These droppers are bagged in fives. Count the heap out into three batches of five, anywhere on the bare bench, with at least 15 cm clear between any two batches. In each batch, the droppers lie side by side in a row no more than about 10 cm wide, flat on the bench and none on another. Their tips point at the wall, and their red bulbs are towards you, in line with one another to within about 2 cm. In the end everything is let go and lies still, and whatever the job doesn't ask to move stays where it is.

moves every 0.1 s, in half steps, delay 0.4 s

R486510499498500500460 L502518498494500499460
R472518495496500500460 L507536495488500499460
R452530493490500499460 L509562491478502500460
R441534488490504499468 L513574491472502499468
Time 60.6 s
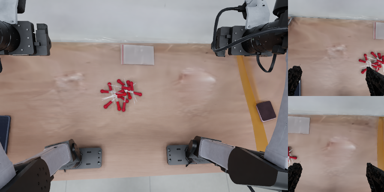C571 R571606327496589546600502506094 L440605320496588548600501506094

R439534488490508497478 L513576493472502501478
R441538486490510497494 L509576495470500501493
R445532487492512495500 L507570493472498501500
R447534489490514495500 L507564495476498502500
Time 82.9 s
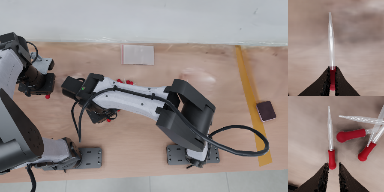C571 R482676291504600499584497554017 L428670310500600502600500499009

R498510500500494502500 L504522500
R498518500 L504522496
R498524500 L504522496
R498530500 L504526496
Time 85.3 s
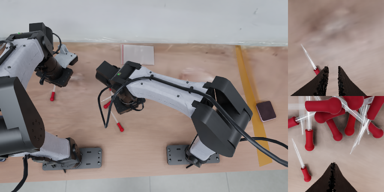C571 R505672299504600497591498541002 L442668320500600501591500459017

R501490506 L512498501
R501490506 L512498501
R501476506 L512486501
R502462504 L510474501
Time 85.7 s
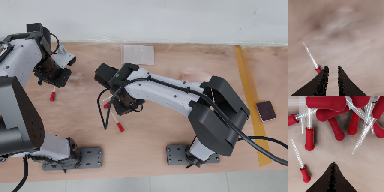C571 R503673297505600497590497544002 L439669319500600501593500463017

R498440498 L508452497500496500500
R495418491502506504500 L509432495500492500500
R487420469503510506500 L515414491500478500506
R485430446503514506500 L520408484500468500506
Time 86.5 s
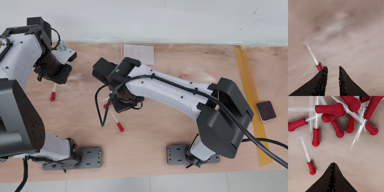C571 R501665296503600498591498542002 L442661320500600502594501467022

R485436446501520506500 L521424468498456500500
R490442457502518504500 L517434467498462500500
R499456472500516504500 L513452473496474500500
R504466482500512502500 L508464479498484500500
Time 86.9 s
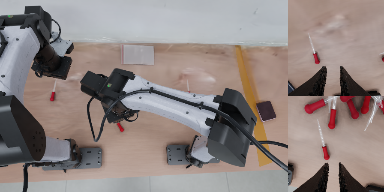C571 R496660285502600499593498538017 L445650319500600502599501486022

R507470491500508502500 L506472482500490500500
R505470492502506504500 L503474486500494500500
R503470492502504504500 L503474486
R503470492502504504500 L503474488
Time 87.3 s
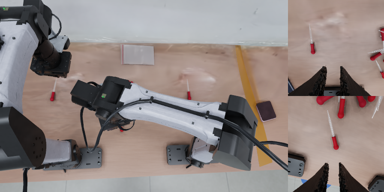C571 R495656281502600499595499533017 L447645317500600501600500499022

R501474494 L503476490
R502484496 L503484494
R502496498 L502492496
hold
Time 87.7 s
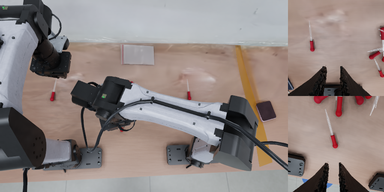C571 R495654281501600499595499531017 L447644316500600500600500501022

hold
hold
hold
hold
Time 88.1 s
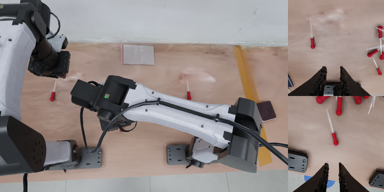C571 R495652280500600500595500530017 L447642315500600500600500502022

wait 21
R498520502500492500500
R498538502500484500500
R498560504500476500500
R502578504498472496500
R499586506498470496500
R495584510498470498500
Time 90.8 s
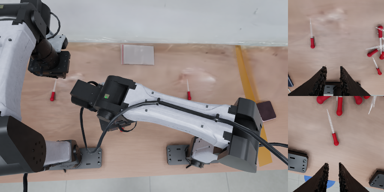C571 R494653281499600500595501532017 L447642315500600500600500502022

R497580508500470502500 L506504503500508500495
R497576506500470504500 L514504505498516498495
R500570504500478502500 L519506508498526498500
R502566502498486500500 L523506508496532496500
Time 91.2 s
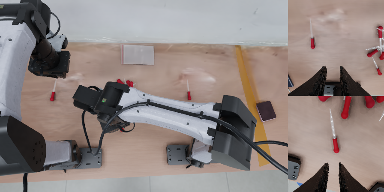C571 R494664281502600499590499544017 L447642315500600501600500502022

R502546502498492500500 L523506508499536494500
R506530501 L525504508499538494500
R508516499 L527506509499538492500
R512514497 L529506509497540492500
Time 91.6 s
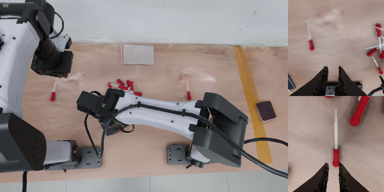C571 R493674281501600500585499553017 L450643316500600499600500493018

R516514496 L529506509497540490500
R518514496 L527506509497540490500
R514520497 L527504507499540490500
R506522501 L530504505499540490500
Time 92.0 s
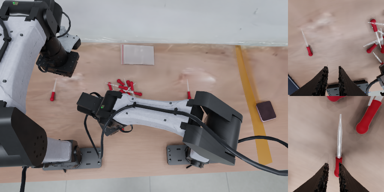C571 R492676282499600500584500555017 L453644318501600498597499475018

R500526500 L531504507499540490500
R500530500 L529506507497540490500
R500524498498502500489 L529506507497540490500
R498516500498502502489 L529506507497540488500
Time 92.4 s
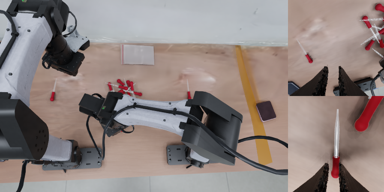C571 R494678281501600500583499555017 L457645319503600497590496458018

R502498500500502500494 L530506505499540488500
R504486500 L530506505499540488500
R508464503 L532506505499540488500
R512444505 L532506505499540488500
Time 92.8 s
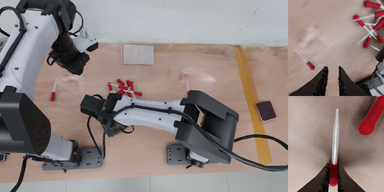C571 R493681281501600499583500556009 L461646321505600495581493442018

R529426513500506498500 L531506507499540488500
R540412524500510502500 L530506505497540488500
R559422534502514502500 L532506505497540488500
R571440537500516502500 L532506503497540486500
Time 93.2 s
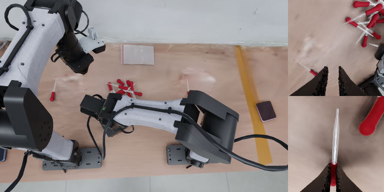C571 R494680281502600499583499555008 L464647323508600494568490428018

R581462534500516500500 L532506501497540486500
R592480529498514496500 L530506503499540486500
R592486527498514496500 L530506503499540486500
R586484528498512498500 L532506503499540486500
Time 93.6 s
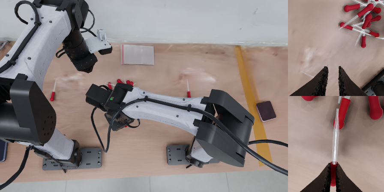C571 R500671287499600500587501549008 L468648325510599493553488416018

R584480530500512500500 L532506503497540486500
R582476530500512500500 L532506503497540486500
R578466528500512500500 L532506501497540486500
R576458523500512500500 L532506499497540486500
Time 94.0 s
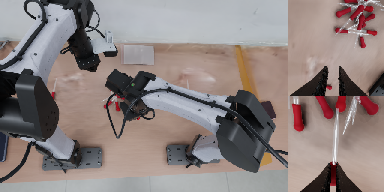C571 R513671294501600499592500539008 L472649326512599491537487408018

R574448521498510498500 L532506499497540486500
R573442519498510498500 L532506499497540486500
R568434521498510500500 L530508499498540484500
R564428524502510500500 L530508497498540484500
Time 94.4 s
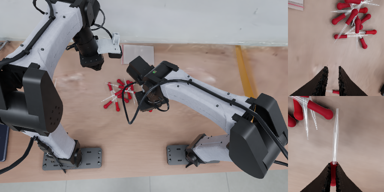C571 R525668301500600499596500529008 L476650328514598490518487403018

R564426524502510500500 L530506497498540484500
R564428520502510500500 L532506499498540484500
R566428520500512500500 L532506499498540484500
R563432516500510500500 L530506497498536484500
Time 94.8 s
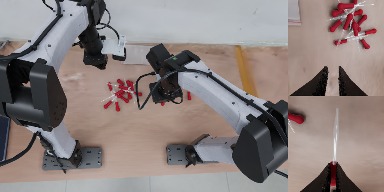C571 R536662306500600498598500520008 L480651330516598488499488401018

R544444506 L523506492497528488500
R536454501498504498500 L521504492497524488500
R532458499498504498500 L521504494497522490500
R532458503498506498500 L521504494495522489500
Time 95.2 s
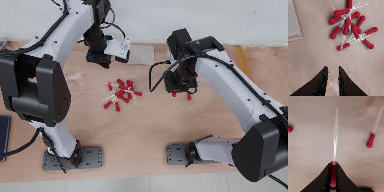C571 R546654313500600499599501511008 L483652332519597487481490402018

R532464505 L519506494495518489500
R524472500496502498500 L515504489495514491500
R520478498496502500500 L513502489493512491500
R518478498 L513502489495512491500
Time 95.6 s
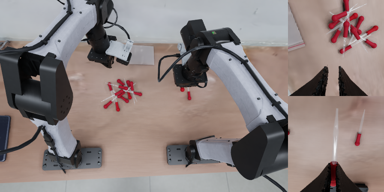C571 R551649315499600500600501508008 L486652332520597486470493405018

R516476498498502500500 L515504489493512491500
R514476499 L515504487493514491500
R514476499498502500500 L515506489493514491500
R512480499 L513504487493510493500
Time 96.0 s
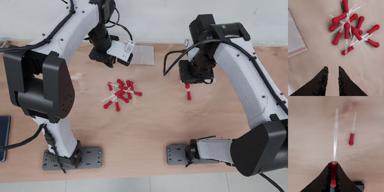C571 R554647316499600499600501506008 L487652333521597486465494407018

R506484497 L509502487493506493500
R503486494 L507502485493504493500
R503486494 L507502487493504493500
R503486494 L507502487492502495500
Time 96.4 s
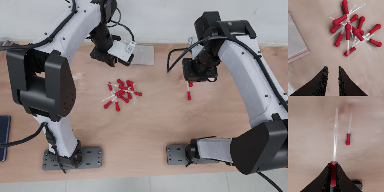C571 R556645317499600500600501505008 L488653334521597485460495409018

R503486494 L503502486492502495500
R502490496 L501502488492500497500
R503494494 L499502488494500499500
R500496496 L497502490
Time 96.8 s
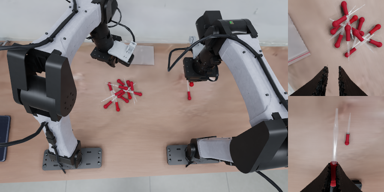C571 R557645317499600499600501505008 L489653333523596485458495409018

L495500489
L495500489
L497500492
L496502496
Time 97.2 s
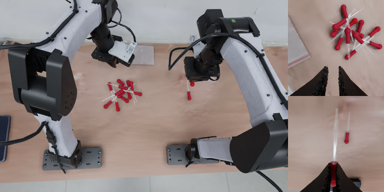C571 R557643316499600498600501505008 L490653333524596484458495409018

L498502498
hold
hold
L503516494502510498500
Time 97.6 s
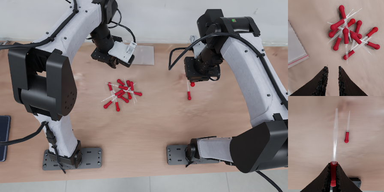C571 R557643316499600498600501505008 L489653332524595482458494410018

L507530491507520495500
L515550487513528493500
L524558496521532490500
L533562507525534486500
L535562517530534485500
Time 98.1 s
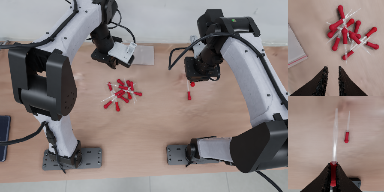C571 R557643316499600498600501505008 L489655330523595479456491411018

L530540527527526487500
L526538527523518490500
L522540524517510494500
L517536516513506495500
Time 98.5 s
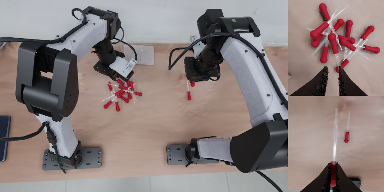C571 R557643316499600498600501505008 L491668324522594475443491418018

L513526515508504497500
R504520500 L512512517510504497500
R510540501 L510506517510504497500
R516566498502498500500 L511506515508504497500
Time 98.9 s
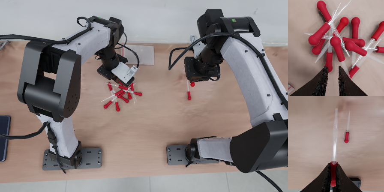C571 R557643316499600498600501505008 L493673325522595478438497422018

R524582496504496500500 L509504515508502497500
R522584504508494501500 L509512511506502497500
R515578511514494501500 L509518507
R506576517516492502500 L508524501
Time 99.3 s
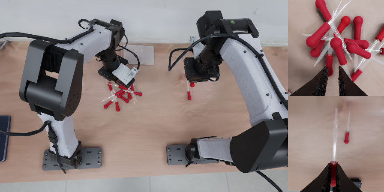C571 R558648316500600497600500504008 L493674326523595479437498422018

R502576518514492501500 L508526499
R500576520514494501500 L508526497
R500580520512494501500 L508524497
R500578516508496501500 L506518499500498500488
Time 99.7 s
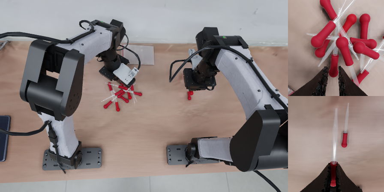C571 R561661314500600495600500505008 L494676327524595481436501423018

R499572512 L504512500500498500488
R499548510 L504496502500498500492
R499530508 L502482500500498500495
R500520504 L498460500
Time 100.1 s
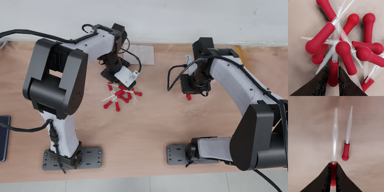C571 R561671315500600499600500507008 L495679326523595481435501424014

R498518496 L492438497500496500500
R499518492 L480426496497480506490
R499518490 L469418493497464510490
R499522492 L455422492497452514490
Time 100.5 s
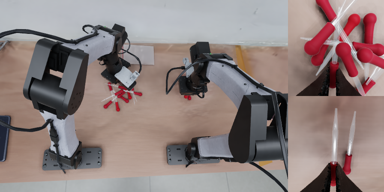C571 R561675317500600503600500507008 L495679326523595481435501424010

R498524498 L447432491496444516490
R498522500 L435448490496438518490
R498522502 L429464487494436522490
R500516502500498500510 L426474479492436523490
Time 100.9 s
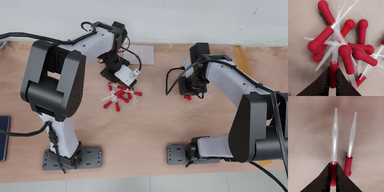C571 R561677316500600502600500507008 L494673325523595481442498419010

R498510502500498500510 L425478481492436523490
R498492504500500502507 L425476481494436522490
R500480504 L427472483496438522490
R495458506500498500500 L429468483498438522490
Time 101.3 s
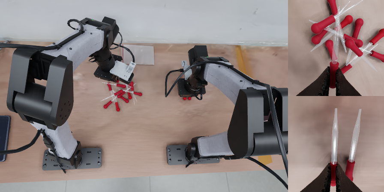C571 R561680316500600501600500508010 L487670324523596484466493406010

R491438507500494500500 L431468483498438522490
R475426508500480500500 L431464481496438522490
R460420502500466500500 L432462479496438522490
R440432494498454498500 L434458480496438520490
